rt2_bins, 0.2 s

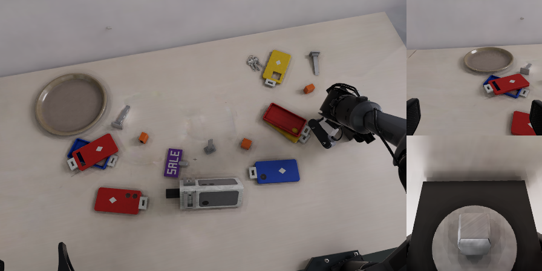R 367 -450 59, 15 -61 -78, 97 24 -1, 90. L 179 316 192, 97 8 -23, 5 -99 -10, 100. Camera 116 11 764, 37 -8 -92, -21 -98 0

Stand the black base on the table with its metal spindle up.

0 130 134 148 135 126 126 129 128 128 128 128 128 128 0
